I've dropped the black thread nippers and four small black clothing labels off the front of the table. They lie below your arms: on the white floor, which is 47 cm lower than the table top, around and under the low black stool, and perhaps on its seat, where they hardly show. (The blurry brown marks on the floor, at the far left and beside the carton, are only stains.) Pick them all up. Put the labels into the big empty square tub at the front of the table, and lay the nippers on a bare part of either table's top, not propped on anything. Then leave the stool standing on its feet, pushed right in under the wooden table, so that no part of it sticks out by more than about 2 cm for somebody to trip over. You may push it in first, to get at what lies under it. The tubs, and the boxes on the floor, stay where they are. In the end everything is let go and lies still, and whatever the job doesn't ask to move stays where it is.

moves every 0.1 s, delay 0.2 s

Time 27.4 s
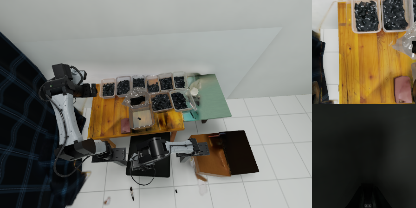C561 R468788285470595510533501595011 L400657357493587549599503509098

R490466497
R486462497499500502500
R489463500499501502500
R496465505500502500500
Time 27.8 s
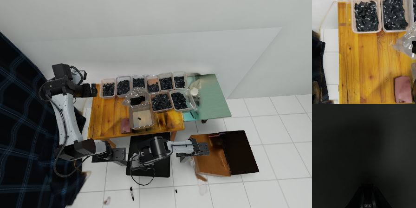C561 R469784286474596511533498594011 L400657357493587549599503509098

R508466517500504495500
R516466526501506492500
R514461530501507492500
R510457528501506492500
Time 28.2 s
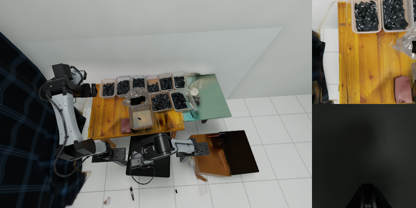C561 R473777290481597513537494593011 L400657357493587549599503509098

R499443528502503495500
R492430530503501497500
R483417530504495501500
R477408529506489504500
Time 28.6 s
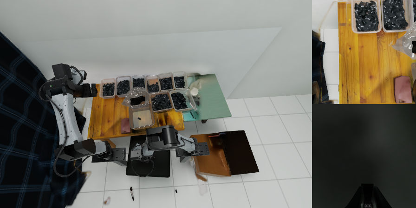C561 R478763302492598516544489589011 L400657357493587549599503509098

R480405527508484505500
R485405525510480504500
R490406527511481503500
R493405529512482503500
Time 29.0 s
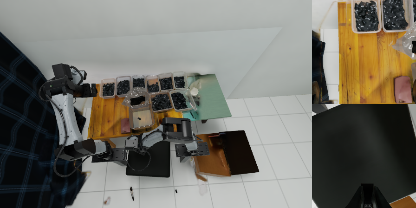C561 R472738310484596521534485593011 L400657357493587549599503509098

R496415533511486502500
R498425535509488502500
R499442540505492501500
R498453544501494501500
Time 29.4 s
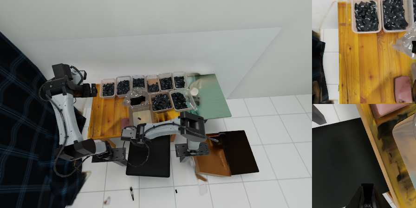C561 R470717320481594527524478594011 L400657357493587549599503509098

R495465549497496502500
R491476550493497503500
R491493546489497502500
R493505542486497500500
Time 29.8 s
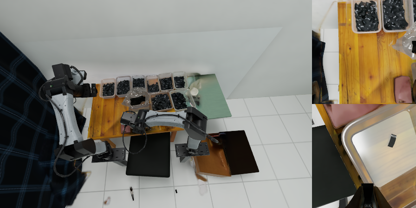C561 R471710336483595527527478594011 L400657357493587549599503509098

R495514533485498501500
R494518527485499503500
R493523517487498504500
R489525511489498506500
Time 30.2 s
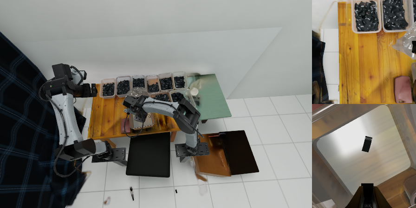C561 R474720350491599514531490594011 L400657357493587549599503509098

R485522507494497508500
R484520505497497509500
R486514503499497509500
R486509504499497508500
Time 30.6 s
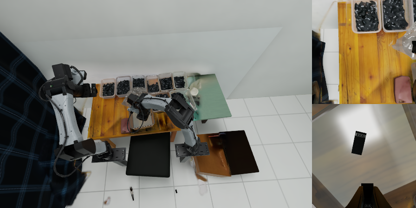C561 R476731352494600504532498595011 L400657357493587549599503509098

R485500505500498509500
R485495505501498508500
R487493504501498508523
R487492503500498507523
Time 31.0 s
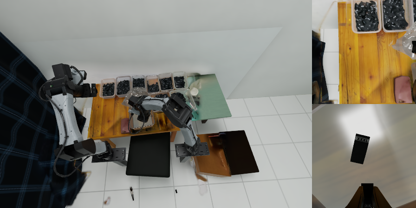C561 R476736352493600503532500595015 L400657357492587549599503509098

R488492503500498507514
R488491503500498507500
R489492503500498506500
R492492503501499505500
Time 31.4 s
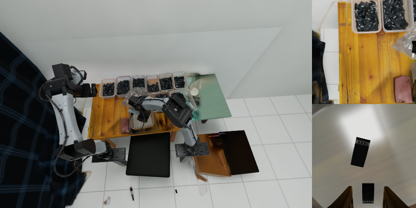C561 R475736352491600502531501595033 L400657357493587549599503509098

R493492503501499504500
R495493503
R497493503
R497493502
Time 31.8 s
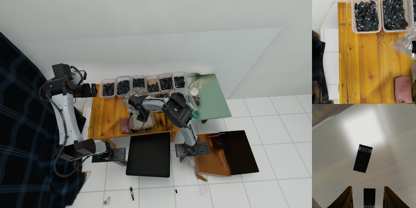C561 R474736352488599502530502595033 L400657357492587549599503509098

R497493502
R497493502
R497494502
R498495501
R499497500
